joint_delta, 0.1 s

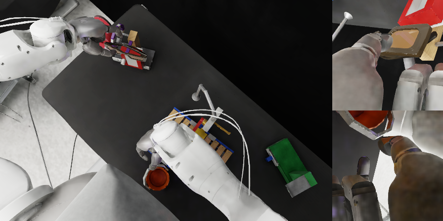R joints 99 -4 -31 89 -91 32 18, 225 72 122, -41 -42 -81, -19 -83 52, 25, tips -41 -82 195, -38 -112 194, -19 -80 96, 0 -82 92, 20 -87 81. L joints 73 -96 5 104 -75 4 -4, 426 410 235, 20 -42 -88, 89 46 -2, 24, tips -42 84 195, -40 116 196, -17 78 100, 1 80 93, 21 83 84. Camera 261 25 998, 15 14 -98, 68 -73 0

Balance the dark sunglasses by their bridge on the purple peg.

R500500500500500500500503t500500500i500501500 L501510502484498504507487t500500500r500500500
